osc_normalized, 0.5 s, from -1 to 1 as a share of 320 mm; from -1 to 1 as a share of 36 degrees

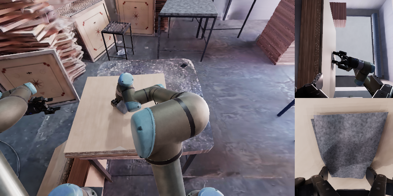R 579 174 89, 25 31 -92, -77 63 0, 72. L 511 555 147, 23 -97 3, -1 3 100, 87. Camera -60 -54 895, 64 3 -77, 3 -100 -2

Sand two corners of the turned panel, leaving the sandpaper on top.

[-0.001, 0.000, 0.048, 0.002, 0.002, -0.001, -1.00, 0.000, 0.000, 0.000, 0.000, 0.000, 0.000, -1.00]
